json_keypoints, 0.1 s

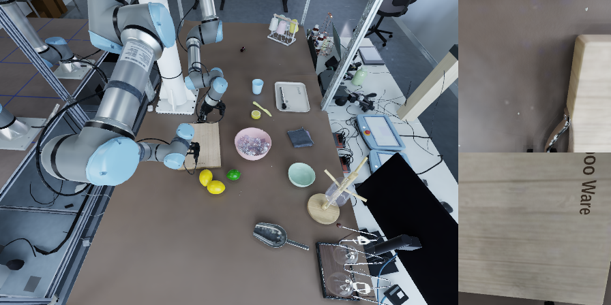R 82 -514 25, -37 8 -93, 11 -99 -13, 0. L 172 -196 16, -46 -6 -88, 14 -99 0, 20. Camera 421 -1127 1002, -4 57 -82, 100 7 0
{"right": {"points": [126.1, -524.3, 136.4, 81.0, -504.5, 26.5, 83.1, -524.2, 23.9]}, "left": {"points": [227.4, -187.9, 121.7, 174.4, -215.4, 15.7, 168.9, -175.7, 15.7]}}

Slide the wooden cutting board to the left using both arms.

{"right": {"points": [126.1, -524.4, 136.2, 81.0, -504.6, 26.4, 83.1, -524.3, 23.7]}, "left": {"points": [227.4, -187.8, 121.7, 173.0, -205.5, 15.7, 170.3, -185.7, 15.7]}}
